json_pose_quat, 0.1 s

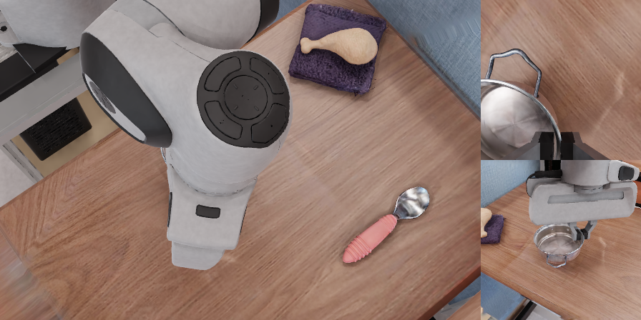R 314 -28 66, -19 -7 -98, 67 -74 -8, 5. Camera 515 -141 780, -25 22 -94, 65 76 0
{"arm": {"position": [0.314, -0.028, 0.066], "rotation": [0.003, -0.927, -0.361, 0.100], "gripper": 0.005}}

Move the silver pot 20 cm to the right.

{"arm": {"position": [0.314, -0.040, 0.065], "rotation": [0.003, -0.928, -0.360, 0.099], "gripper": 0.000}}
